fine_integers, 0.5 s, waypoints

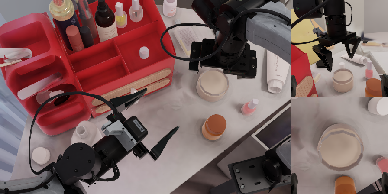R 243 -220 107, -1 -1 -100, -37 -93 1, 97. L 157 -47 183, 44 -90 7, -89 -44 -9, 98. Camera -39 24 829, 34 -8 -94, -23 -97 0
24280,-21954,10698,30765,-5912,-134,9746,15662,-4737,18336,14509,-9951,16406,9779

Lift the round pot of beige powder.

23517,-22572,4303,30632,-6036,-598,9786,15661,-4734,18429,14487,-9935,16422,9816
